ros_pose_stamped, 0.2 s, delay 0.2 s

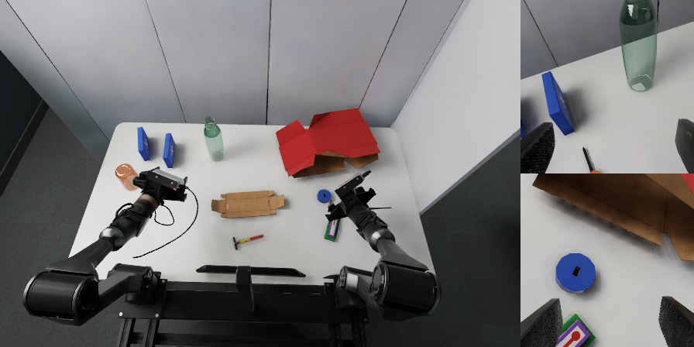R 277 -308 114, 74 9 -66, 42 -84 36, 69. L 307 251 180, 88 -19 -43, -27 -96 -12, 86. Camera -158 -40 978, 51 1 -86, 2 -100 0
right_pose: {position: {x: 0.2770, y: -0.3075, z: 0.1144}, orientation: {x: 0.869, y: 0.276, z: 0.403, w: 0.077}}
right_gripper: {position: 0.0687}
left_pose: {position: {x: 0.3065, y: 0.2509, z: 0.1804}, orientation: {x: 0.832, y: -0.146, z: 0.535, w: 0.023}}
left_gripper: {position: 0.0858}

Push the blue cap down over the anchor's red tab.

right_pose: {position: {x: 0.2800, y: -0.3007, z: 0.0769}, orientation: {x: 0.871, y: 0.292, z: 0.393, w: -0.039}}
right_gripper: {position: 0.0676}
left_pose: {position: {x: 0.2723, y: 0.1997, z: 0.1617}, orientation: {x: 0.816, y: -0.245, z: 0.518, w: 0.074}}
left_gripper: {position: 0.0862}
